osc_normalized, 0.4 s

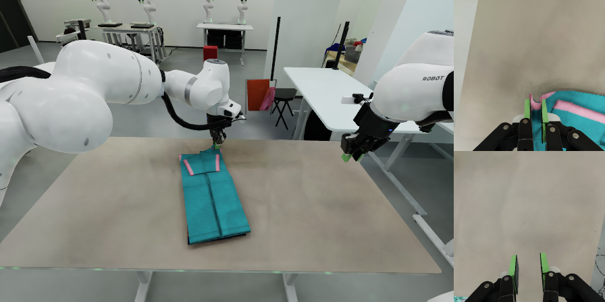R 418 -385 185, 17 4 -98, 16 -99 -1, 34. L 652 30 47, 6 -1 -100, -90 -42 -5, 12. Camera -76 6 578, 79 -3 -61, -1 -100 3

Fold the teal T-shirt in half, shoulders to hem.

[0.000, 0.000, 0.000, 0.000, 0.000, 0.000, 0.16, -0.207, -0.046, 0.507, -0.026, -0.221, -0.043, 1.00]
